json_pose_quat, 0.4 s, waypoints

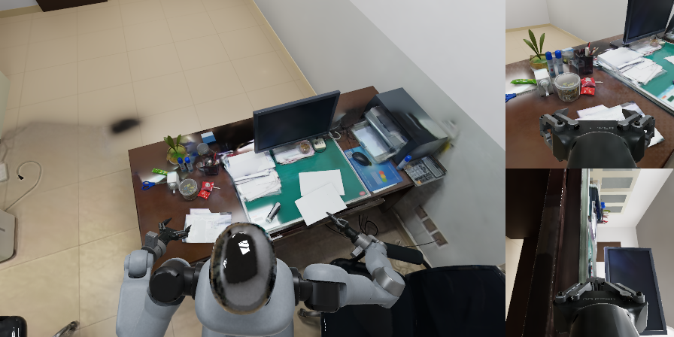R 433 -397 32, 67 74 -1, 1 1 100, 5. L 298 329 178, 79 -25 -57, -28 -96 3, 102. Camera -110 -22 1357, 52 2 -86, 5 -100 0
{"right": {"position": [0.433, -0.397, 0.032], "rotation": [0.252, 0.257, 0.664, 0.655], "gripper": 0.005}, "left": {"position": [0.298, 0.329, 0.178], "rotation": [0.079, 0.877, -0.117, 0.459], "gripper": 0.102}}

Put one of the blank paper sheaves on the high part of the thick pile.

{"right": {"position": [0.434, -0.395, 0.062], "rotation": [0.252, 0.254, 0.660, 0.660], "gripper": 0.000}}
